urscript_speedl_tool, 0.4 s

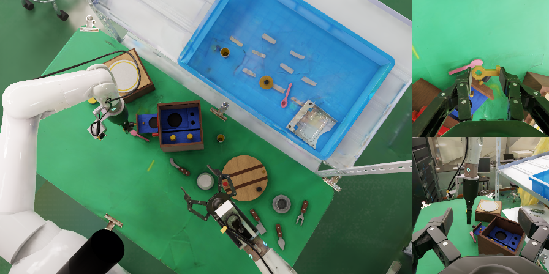R -35 1161 79, -65 11 76, 76 1 65, 93. L -299 1449 277, -5 99 -10, -66 4 75, 42. Camera 1539, 0 99 16, 100 0 0

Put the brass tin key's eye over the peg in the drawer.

speedl(in_tool([0.000, 0.000, 0.000, 0.00, 0.00, 0.00]), a=5) # right
rq_move(0) # right
speedl(in_tool([-0.096, -0.024, -0.008, -0.08, -0.15, 0.67]), a=5) # left
rq_move(177) # left
